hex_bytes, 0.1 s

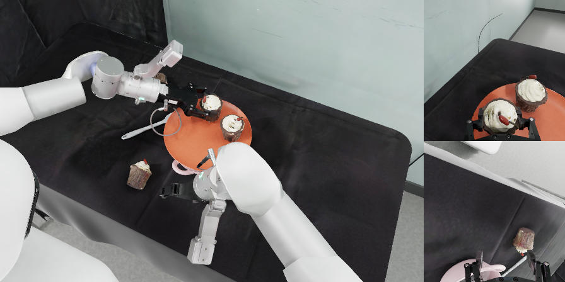R -71 756 329, -44 87 22, -90 -44 -4, 70. L -6 703 557, 92 40 3, 4 -2 -100, 50. Camera 871, 0 84 54, 100 0 0

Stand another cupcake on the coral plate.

8008008008008008000008007FE7FB800800800000
